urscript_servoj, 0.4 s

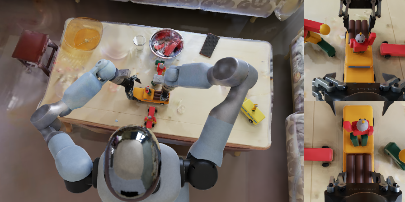R joints -125 -68 59 100 84 -25 -16, 435 -110 49, 3 15 -99, 99 -16 1, 57. L joints 7 -53 33 -87 -7 28 69, 457 19 61, -9 -52 -85, -99 17 0, 103. Camera -12 -42 1298, 31 -1 -95, -2 -100 0
servoj([-2.1882, -1.1912, 1.0360, 1.7456, 1.4672, -0.4412, -0.2797]) # right
rq_move(114) # right
servoj([0.1232, -0.9198, 0.5847, -1.5134, -0.1301, 0.4806, 1.2078]) # left
rq_move(0) # left

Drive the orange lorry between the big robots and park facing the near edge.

servoj([-2.1686, -1.2267, 0.9980, 1.7443, 1.5029, -0.4065, -0.2757]) # right
rq_move(127) # right
servoj([0.1569, -0.9508, 0.5992, -1.4896, -0.1167, 0.4758, 1.1604]) # left
rq_move(11) # left
